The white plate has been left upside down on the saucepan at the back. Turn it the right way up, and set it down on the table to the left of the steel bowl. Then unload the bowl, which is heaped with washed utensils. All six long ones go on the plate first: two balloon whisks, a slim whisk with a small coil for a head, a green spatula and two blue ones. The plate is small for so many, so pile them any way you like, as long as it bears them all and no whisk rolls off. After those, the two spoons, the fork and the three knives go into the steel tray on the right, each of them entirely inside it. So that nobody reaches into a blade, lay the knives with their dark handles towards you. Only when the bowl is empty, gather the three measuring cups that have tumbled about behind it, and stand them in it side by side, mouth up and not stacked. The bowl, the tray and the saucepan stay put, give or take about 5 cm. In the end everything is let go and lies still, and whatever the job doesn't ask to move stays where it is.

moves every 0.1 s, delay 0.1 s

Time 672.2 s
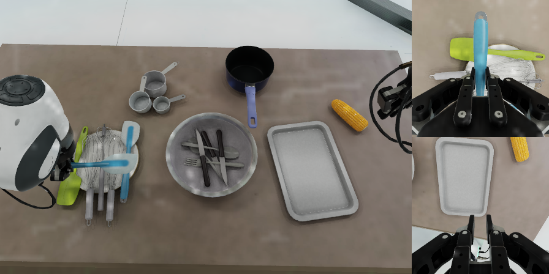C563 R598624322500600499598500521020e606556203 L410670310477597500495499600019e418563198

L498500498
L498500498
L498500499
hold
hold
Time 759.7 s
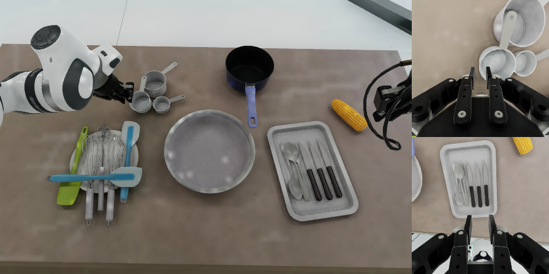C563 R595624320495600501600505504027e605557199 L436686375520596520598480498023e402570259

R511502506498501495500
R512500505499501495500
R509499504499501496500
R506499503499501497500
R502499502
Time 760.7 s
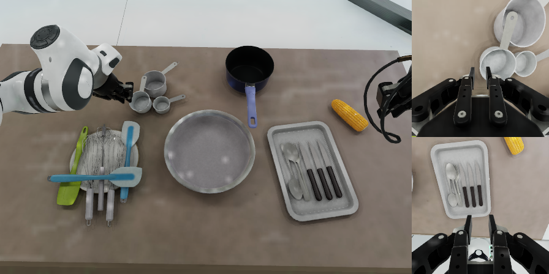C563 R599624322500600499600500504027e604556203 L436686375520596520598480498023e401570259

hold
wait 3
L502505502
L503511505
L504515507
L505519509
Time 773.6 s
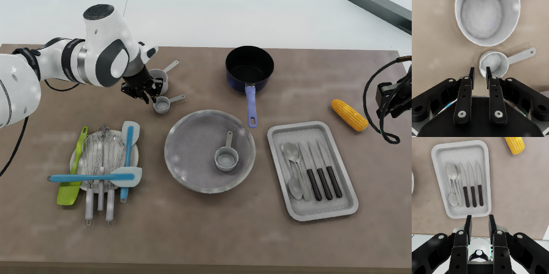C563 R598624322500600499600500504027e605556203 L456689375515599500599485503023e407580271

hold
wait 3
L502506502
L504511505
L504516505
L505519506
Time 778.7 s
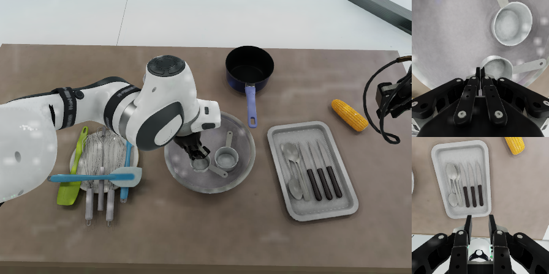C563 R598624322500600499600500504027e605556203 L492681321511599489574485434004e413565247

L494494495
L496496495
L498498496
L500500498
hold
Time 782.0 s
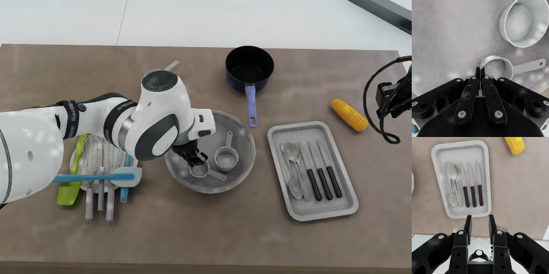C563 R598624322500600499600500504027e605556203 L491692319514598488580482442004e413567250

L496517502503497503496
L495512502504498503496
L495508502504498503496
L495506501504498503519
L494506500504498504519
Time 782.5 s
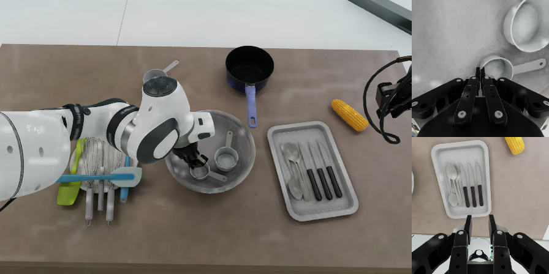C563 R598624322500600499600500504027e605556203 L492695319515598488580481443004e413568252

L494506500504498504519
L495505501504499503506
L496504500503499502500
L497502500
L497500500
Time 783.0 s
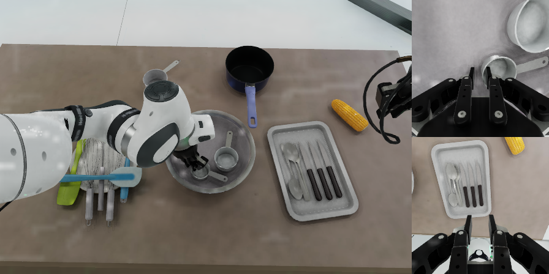C563 R598624322500600499600500504027e605556203 L491697319513599491581484444023e414568252

L498498500
L499497500
L499497500
L499497500
L499474500
L499452500
L494433505504505506500
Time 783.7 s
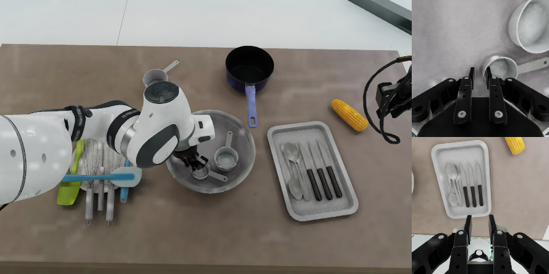C563 R598624322500600499600500504027e605556203 L490694320512599493581486444023e413567249

L491422510506510511500
L483431522508520512500
L479445533509528512500
L472471546505536508500
L466492555500542505500
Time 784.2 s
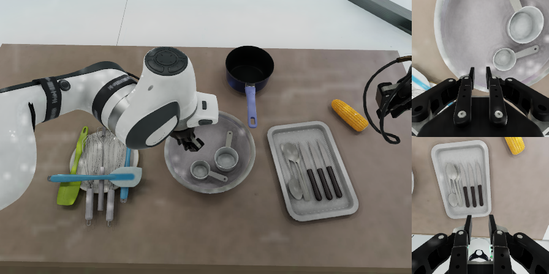C563 R598624322500600499600500504027e605556203 L485669329499600506566505425023e411563242

L462505563497544502500
L462511567496545501500
L466513569495546500500
L469513569496547500500
L471512568496547500500
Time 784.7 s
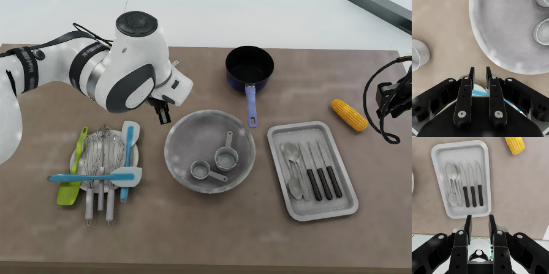C563 R598624322500600499600500504027e605556203 L468669353499600508516508402023e408567251

L471511568496546500500
L470510568496546500500
L469511569495546499500
L474518562495540499500
L478526555496534498500
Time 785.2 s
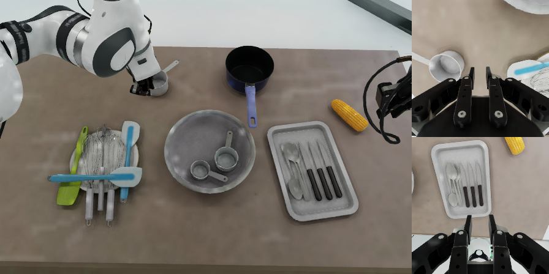C563 R598624322500600499600500504027e605556203 L455671377500600507461507408023e405576266

L487536542496523498500
L493543531496514497500
L499533519496508497500
L502520512497505497500
L503508509498504497500
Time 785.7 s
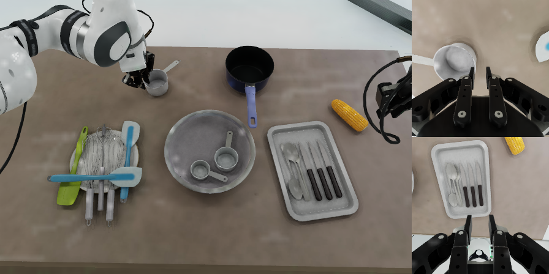C563 R598624322500600499600500504027e605556203 L450682387501600504447504416023e404585276

L503502506499504498500
L503502505499504498500
L503503503498504498500
L502505503498503498500
L501505502498502498500
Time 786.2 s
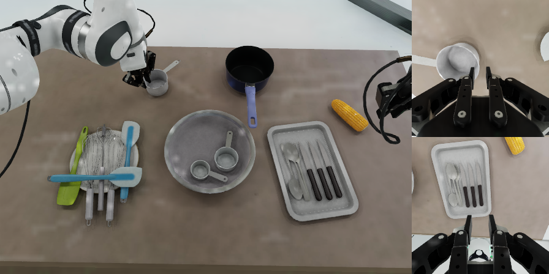C563 R598624322500600499600500504027e605556203 L451682389502600505444505417023e404587278

L500504501
hold
hold
L501498498
L501498498
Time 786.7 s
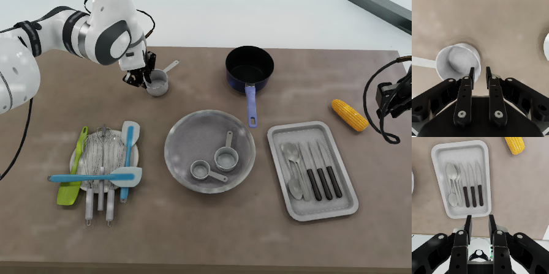C563 R598624322500600499600500504027e605556203 L451683389503600503443505418023e403588279

L500498498
L500499498
L499499498
L499499498
L499499498
L499499498
L499499498
L499499498
L499499498
L499499498
L499499498
L499499498
L500500498
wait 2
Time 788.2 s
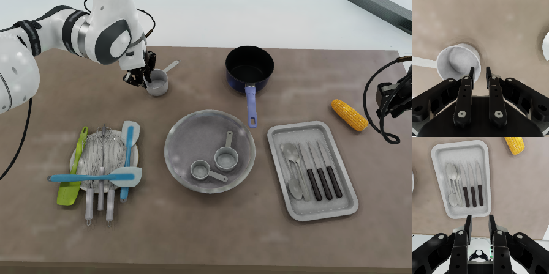C563 R598624322500600499600500504027e605556203 L451683389503600503443505418023e403588279

hold
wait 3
L502506503
L503512505
L503516506
L505519507
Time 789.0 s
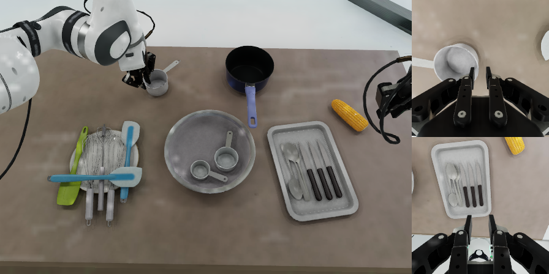C563 R598624322500600499600500504027e605556203 L450684388502600503443503418023e403588279

L506520508
L506520509
L505520509
L505519509
L504515508
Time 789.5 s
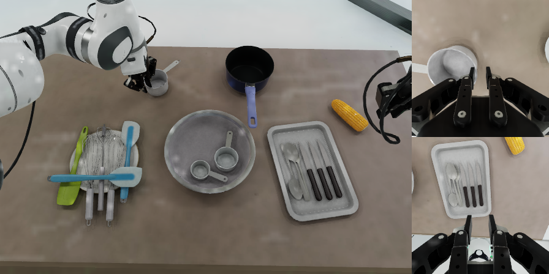C563 R598624322500600499600500504027e605556203 L451689388503600502443503418023e403589280

L504512507
L504509507
L504507508
L504506508502499500476
L504506508502499500476
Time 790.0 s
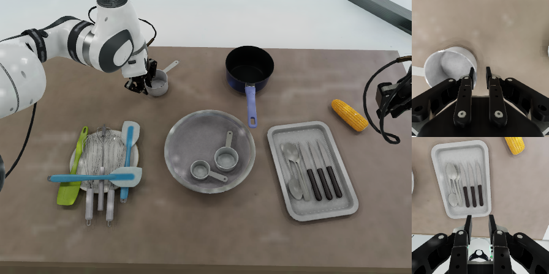C563 R598624322500600499600500504027e605556203 L451690388503600502443503418021e403590281

L503506507501499500479
L502506505501499500494
L501506504500500501494
L500505504500500501494
L500505503
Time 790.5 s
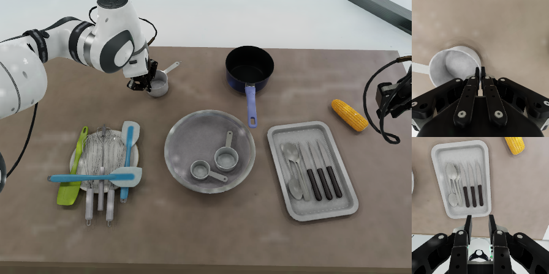C563 R598624322500600499600500504027e605556203 L452690389504600503444505417006e403590281

L499505502
L498505501
L498505500
L497498497
L496490494
L495476491
L495463489
L496446487
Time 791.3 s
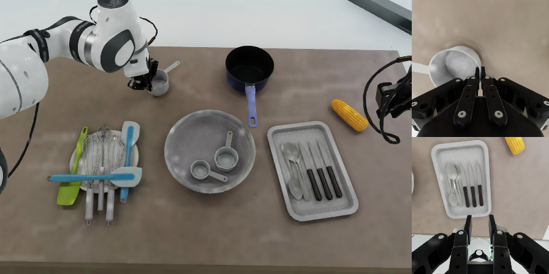C563 R598624322500600499600500504027e605556203 L452689390504600504444505417006e404590280

L497432486
L507428478
L516430470499501500494
L526449452
L532467438498502498494
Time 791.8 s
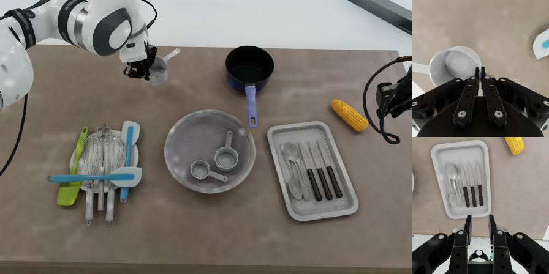C563 R598624322500600499600500504027e605556203 L456669386502600506443506418006e404583274

L534482426497502499494
L532489420498502499494
L531491420
L529491421500501500494
L528492422500501500494
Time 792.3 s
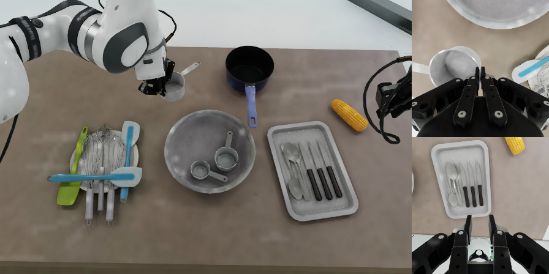C563 R598624322500600499600500504027e605556203 L471667363504600503440504420006e407573262

L528493423500502500494
L528496424
L527498426501501500494
L523513432501501501494
L519527439
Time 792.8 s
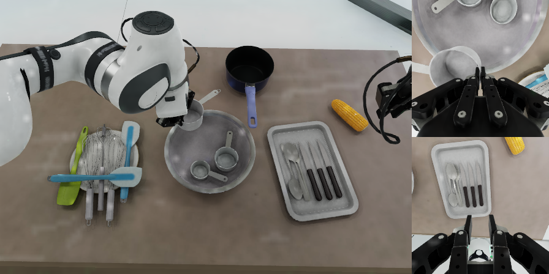C563 R598624322500600499600500504027e605556203 L485668338503600502437504422006e409566250

L509523457
L500513474
L493500488
L491493495
L492491496
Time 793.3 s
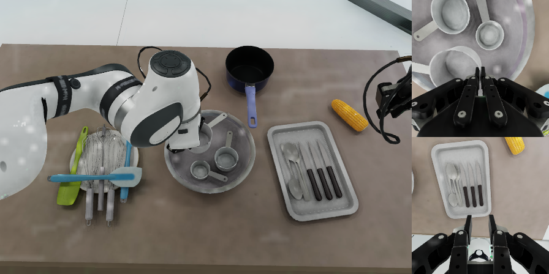C563 R598624322500600499600500504027e605556203 L488676328503600502437504422006e411564245

L495493495
L497496495
L500500496
L501502498
L502503500
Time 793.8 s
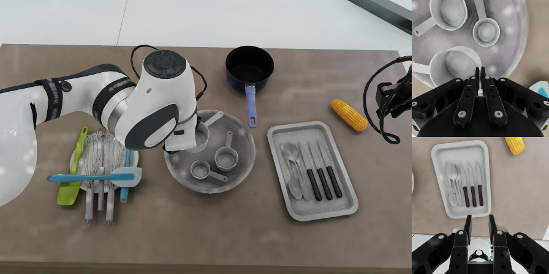C563 R598624322500600499600500504027e605556203 L487674326502600504438504421006e410563242

L502502501
L502501502
L503501502
L503501502
L503501501
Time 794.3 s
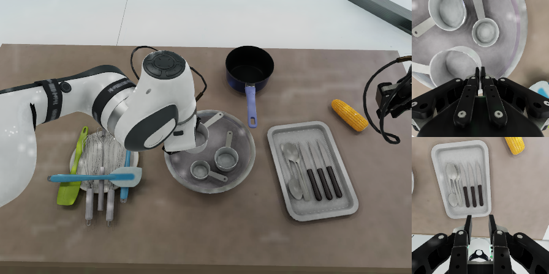C563 R598624322500600499600500504027e605556203 L486674327502600503438504422006e410563242

L502501501
L502501501
L502501502
L502501502
L502501502
L502500502
hold
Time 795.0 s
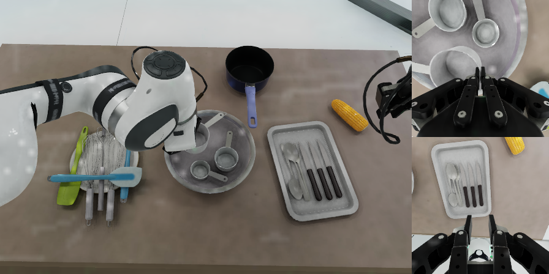C563 R598624322500600499600500504027e605556203 L487674327503600503438504422006e410563242

hold
hold
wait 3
L499514499
L499529499
L499538499
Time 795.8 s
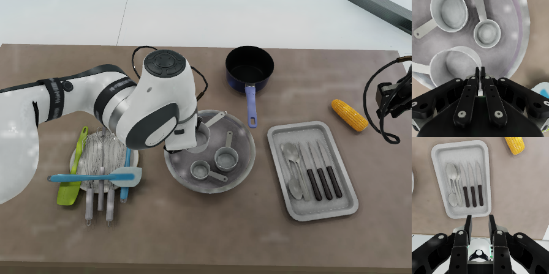C563 R598624322500600499600500504027e605556203 L488676327504600502438504422006e410564244

L498542500
L497537501
L496529502503499502494
L496522503504498502494
L495518502504498503494
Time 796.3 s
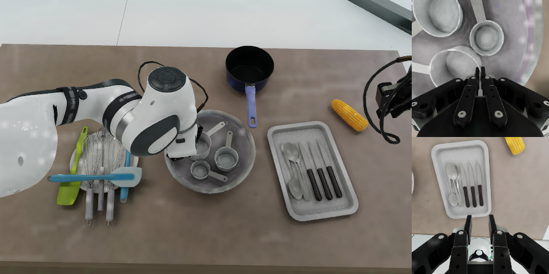C563 R598624322500600499600500504027e605556203 L488688326505600500436503423006e410567251

L495512501504498503494
L496508501504498503494
L495507500503499503518
L495507500503499503518
L495507500503499503518
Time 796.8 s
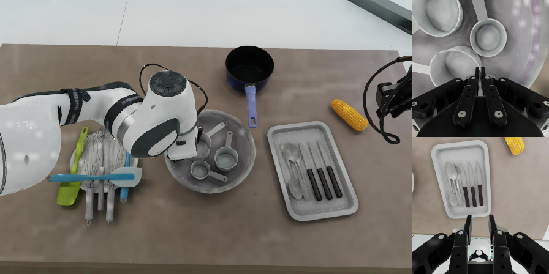C563 R598624322500600499600500504027e605556203 L488689327505600501437504423017e411567252

L495507500503499503506
L496505500502498502500
L498503500
hold
hold
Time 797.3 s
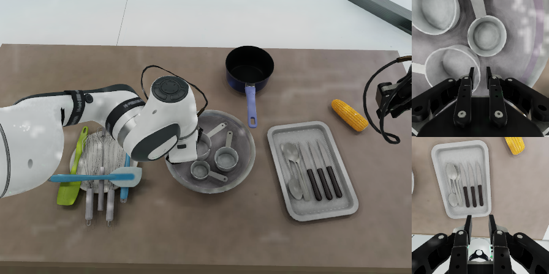C563 R598624322500600499600500504027e605556203 L487691327503600503437504422024e411567252

hold
hold
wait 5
L500477500
L500454500
L496433499499491501505
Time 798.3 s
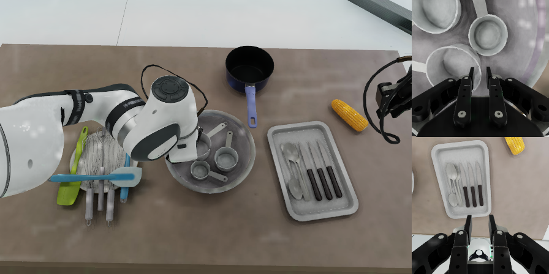C563 R598624322500600499600500504027e605556203 L488689328503600504438505422024e411566249

L491419494497483501505
L482417490495472501512
L475422486494465501507
L463437484494460500513
L454450484495458499506
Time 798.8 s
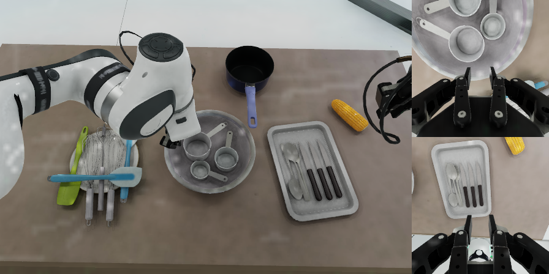C563 R598624322500600499600500504027e605556203 L481661329499600503468503405036e409562237

L445461483496456498513
L440467481497455497506
L437471478498455497513
L436471475498455497507
L437471474498455497512
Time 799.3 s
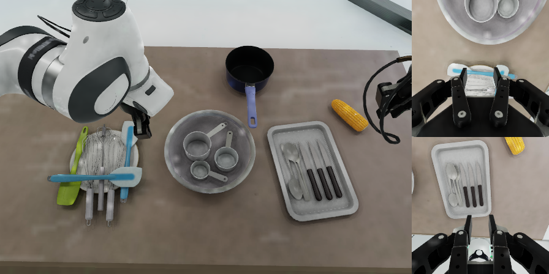C563 R598624322500600499600500504027e605556203 L458649329498600502525502403056e407559223

L438470474498455497506
L440471475498455497512
L442471476499455496507
L443472476499455496513
L444472477499455496506
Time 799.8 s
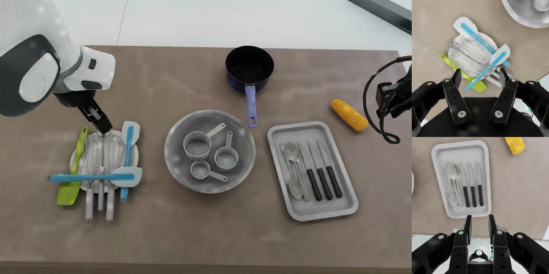C563 R598624322500600499600500504027e605556203 L432638326496600502576504435069e406559209

L445472477499455496512
L447472478499455495506
L448473479499455495512
L449472480500456495507
L469479483500470495506
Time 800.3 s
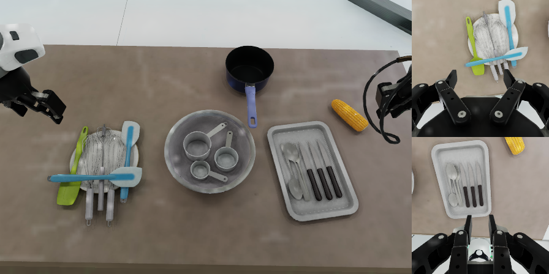C563 R598624322500600499600500504027e605556203 L406628323496600501599504490087e408560203

L489486487499484495500
L506492490499494495500
L513495492498498495500
L514496492498499495500
L514496492499500495500
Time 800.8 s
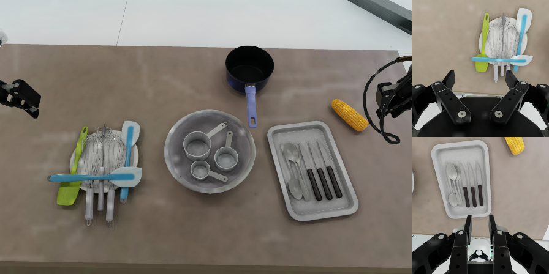C563 R598624322500600499600500504027e605556203 L400625321497600501600503504087e409560201

L511496494499500496500
L507497496
L503498497
hold
hold
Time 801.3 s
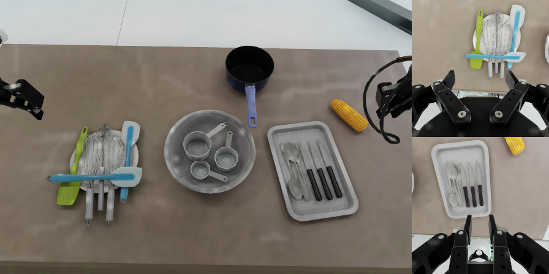C563 R598624322500600499600500504027e605556203 L404624320500600500600500505087e410560200

hold
hold
hold
hold
hold
hold
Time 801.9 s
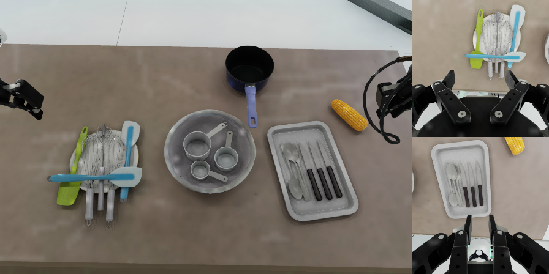C563 R598624322500600499600500504027e605556203 L403624320500600500600500505087e410560200

hold
hold
hold
hold
hold
